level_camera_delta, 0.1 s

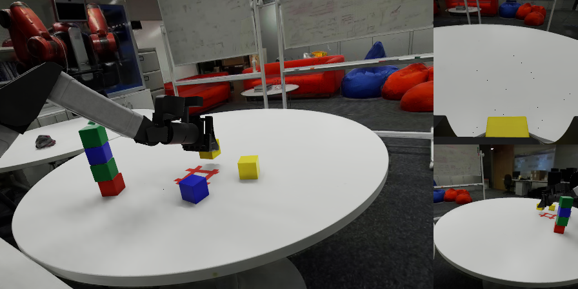R -68 270 770, 50 33 80, 85 -1 -53, 47. Camera 328, -5 32 95, 99 16 0

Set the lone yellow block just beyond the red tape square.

R503529502501503501455
